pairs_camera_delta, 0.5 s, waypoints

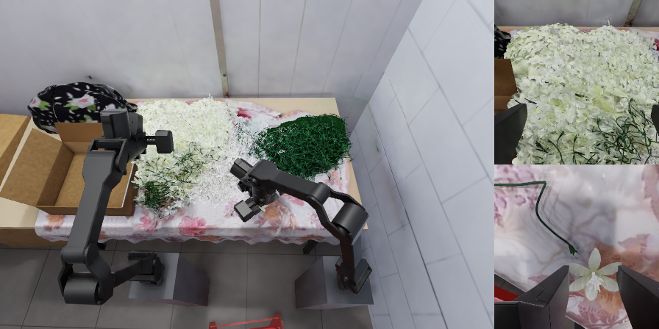R 50 145 951, 3 49 87, 80 -54 27, 29. L -294 -86 816, 5 -35 93, 100 1 -5, 86. Camera 955, -2 -49 -87

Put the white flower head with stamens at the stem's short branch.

R: position x=+2 y=+22 z=+17 rotation rx=+0.2 ry=+0.7 rz=+2.4 grip=-6 | L: position x=+0 y=+0 z=+0 rotation rx=+0.1 ry=+0.0 rz=+0.1
